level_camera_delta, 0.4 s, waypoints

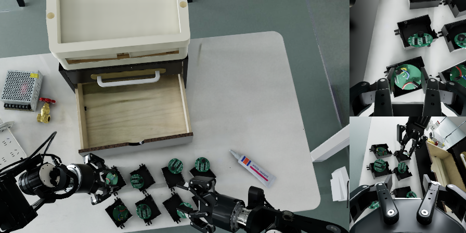R 16 897 90, -78 53 33, -2 -54 84, 61. L -181 1013 151, 49 87 13, 25 0 -97, 43. Camera 1048, 0 95 32, 100 0 0

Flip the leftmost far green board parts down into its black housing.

R500500500500500500501 L501500499500500500489
